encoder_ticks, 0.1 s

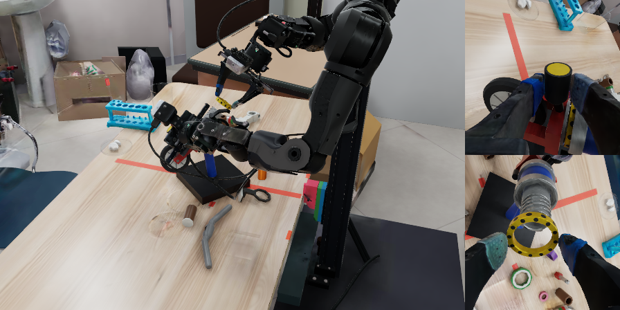R joints 40 36 -56 114 33 14 -67, 301 -6 234, 46 43 -78, 89 -28 37, 45. L joints -20 -29 26 77 -67 -9 29, 401 86 175, 69 -59 -42, -31 -77 56, 22. Camera -55 1004 776, 27 -79 -55, -95 -32 0
2507,2459,1413,3347,2424,2211,1290,45,1826,1723,2349,2924,1290,1943,2373,22

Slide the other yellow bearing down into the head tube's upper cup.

2519,2436,1401,3321,2416,2214,1282,0,1826,1723,2349,2924,1290,1943,2373,0
